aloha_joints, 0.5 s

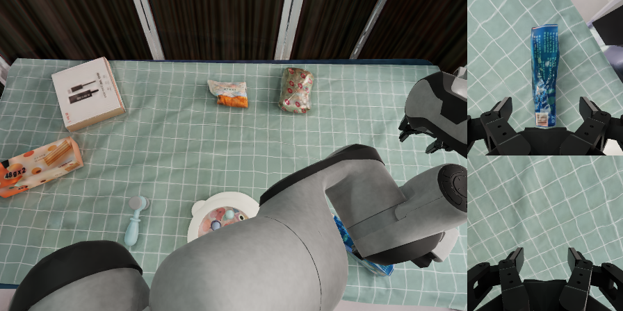R joints -21 23 3 -109 -1 132 -36, 599 -442 152, 0 1 -100, -43 -90 -1, 56. L joints -41 32 -17 -98 12 129 19, 374 -305 137, 0 0 -100, -80 61 0, 85. Camera 225 -17 873, 40 2 -92, 6 -100 0
[-0.716, 0.562, -0.303, -1.716, 0.208, 2.248, 0.333, 1.00, -0.359, 0.405, 0.053, -1.898, -0.021, 2.303, -0.635, 0.66]

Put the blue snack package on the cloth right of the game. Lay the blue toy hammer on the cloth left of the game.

done
